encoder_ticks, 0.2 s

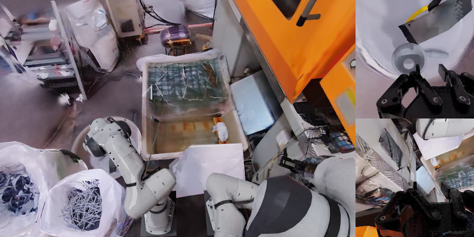R joints -19 -78 -9 -108 -12 59 -9, -6 -295 964, 41 -20 -89, 42 91 -1, 57. L joints 40 64 5 -91 7 162 -31, 480 670 145, 1 18 -98, -89 44 7, 46. Camera -187 46 1520, 55 1 -83, -1 -100 -3
1833,1165,1950,819,1911,2722,1943,57,2498,2777,2108,1015,2133,3894,1698,46

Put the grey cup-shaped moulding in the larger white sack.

1833,1165,1950,819,1911,2722,1943,57,2511,2834,2101,1071,2133,3904,1703,46
